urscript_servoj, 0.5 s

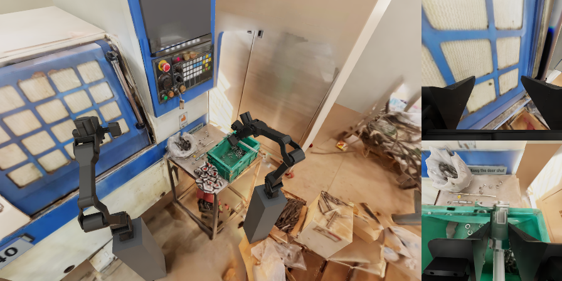R joints 13 78 58 -32 -11 -13, 346 -286 161, 55 33 -77, 50 -86 -1, 26. L joints 0 67 85 -37 0 0, 357 398 414, 95 -1 -32, -1 -100 1, 86. Camera -464 99 1047, 67 -19 -72, -28 -96 0
servoj([0.2263, 1.3572, 1.0173, -0.5565, -0.1991, -0.2336]) # right
rq_move(179) # right
servoj([-0.0042, 1.1615, 1.4824, -0.6418, 0.0049, -0.0046]) # left
rq_move(1) # left

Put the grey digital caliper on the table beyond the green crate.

servoj([0.2595, 1.7365, 1.4823, -0.5868, -0.0056, -0.0092]) # right
rq_move(231) # right
